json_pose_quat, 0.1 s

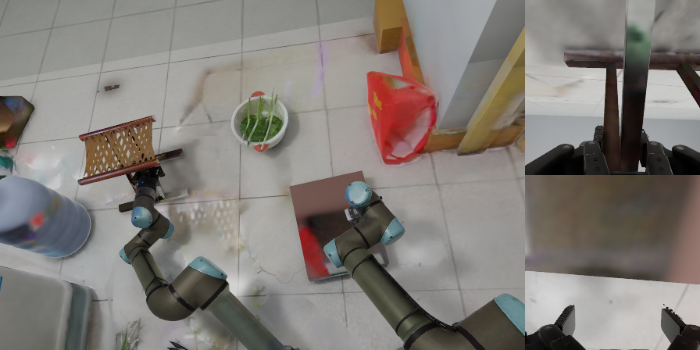R 496 -311 150, 0 -31 -95, 100 0 -1, 87. L 992 517 154, 94 -5 -33, 5 100 -1, 37. Camera 140 -46 1503, 43 7 -90, -23 -95 -19
{"right": {"position": [0.496, -0.311, 0.150], "rotation": [0.109, 0.698, 0.699, -0.113], "gripper": 0.087}, "left": {"position": [0.992, 0.517, 0.154], "rotation": [0.577, 0.017, 0.816, -0.018], "gripper": 0.037}}

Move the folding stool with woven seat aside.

{"right": {"position": [0.504, -0.317, 0.145], "rotation": [0.101, 0.705, 0.694, -0.106]}, "left": {"position": [0.992, 0.517, 0.153], "rotation": [0.578, 0.017, 0.816, -0.018], "gripper": 0.076}}
